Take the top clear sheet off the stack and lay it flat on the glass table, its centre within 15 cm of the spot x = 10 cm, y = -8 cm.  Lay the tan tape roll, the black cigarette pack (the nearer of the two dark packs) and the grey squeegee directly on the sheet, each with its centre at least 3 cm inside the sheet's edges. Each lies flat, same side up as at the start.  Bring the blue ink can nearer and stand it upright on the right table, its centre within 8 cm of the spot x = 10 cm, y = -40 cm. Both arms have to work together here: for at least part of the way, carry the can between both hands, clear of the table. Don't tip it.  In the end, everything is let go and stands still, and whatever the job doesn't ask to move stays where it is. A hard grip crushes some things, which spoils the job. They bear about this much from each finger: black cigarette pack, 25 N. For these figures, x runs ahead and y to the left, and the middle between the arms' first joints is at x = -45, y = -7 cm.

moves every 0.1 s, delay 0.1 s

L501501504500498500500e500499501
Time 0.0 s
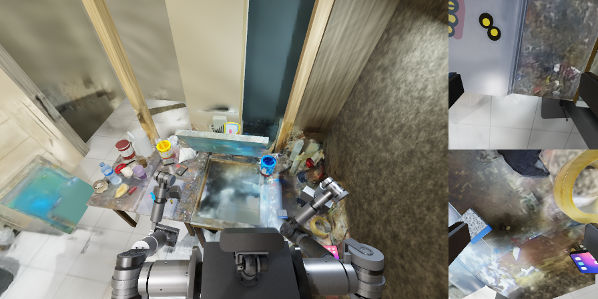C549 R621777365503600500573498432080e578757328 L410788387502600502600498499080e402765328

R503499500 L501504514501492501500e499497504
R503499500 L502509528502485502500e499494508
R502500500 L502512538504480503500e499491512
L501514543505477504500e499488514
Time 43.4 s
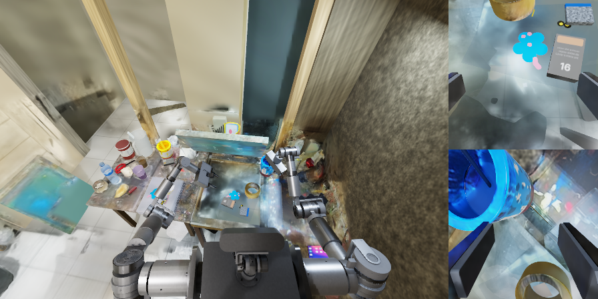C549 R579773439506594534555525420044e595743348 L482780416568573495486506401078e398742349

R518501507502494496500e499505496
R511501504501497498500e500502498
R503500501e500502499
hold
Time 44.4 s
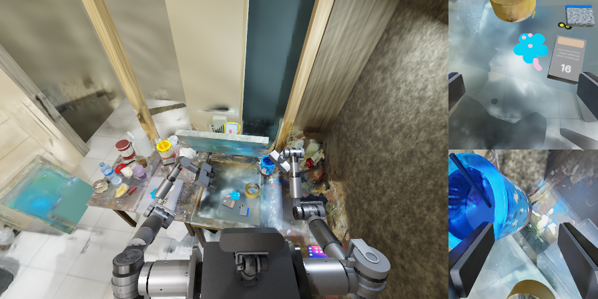C549 R586773442507592538562525426044e594744347 L483780417569572496488506401078e399742349

L538516513500489497500e517510496
L549517515500487496500e523512496
L556516514500485494500e527514494
L563512513501485492500e529515492
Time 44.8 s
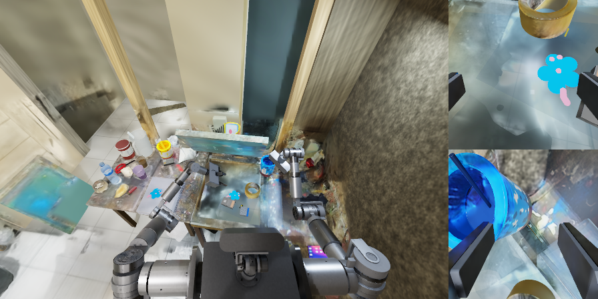C549 R586773442507592538562525426044e594744347 L500785425572568511508507401078e407746348

L565507509501486491500e530514492
L568500505502487488500e531513490
L567494500502489486500e530513489
L561489494501492487500e528510490
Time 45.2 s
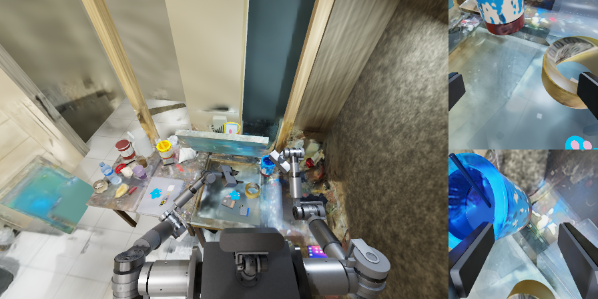C549 R586773442507592538562525426044e594744347 L523786430577558528529507405078e417751345

L556484492501493487500e526508490
L546484490501495488500e521507491
L535487490501497491500e516505493
L520492493500499495500e509502496
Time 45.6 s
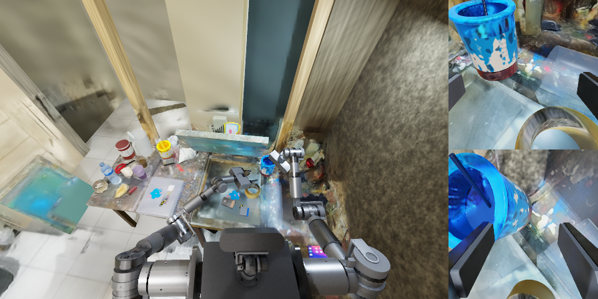C549 R586773442507592538562525426044e594744347 L548779428583540539542501409078e428755341

L508497496e504501498
hold
hold
hold
